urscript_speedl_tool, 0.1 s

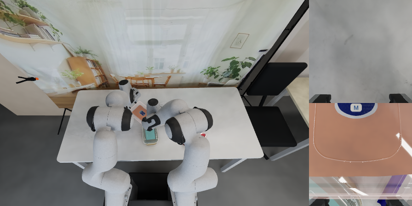R -30 1155 615, -4 100 3, 65 0 76, 58. L -198 1136 758, 11 99 -3, 65 -5 76, 59. Camera 1255, -1 82 57, 100 1 0

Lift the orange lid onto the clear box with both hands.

speedl(in_tool([-0.063, 0.068, -0.006, -0.03, 0.00, 0.33]), a=5) # right
rq_move(60) # right
speedl(in_tool([-0.061, 0.125, 0.008, 0.06, 0.02, 0.31]), a=5) # left
rq_move(61) # left
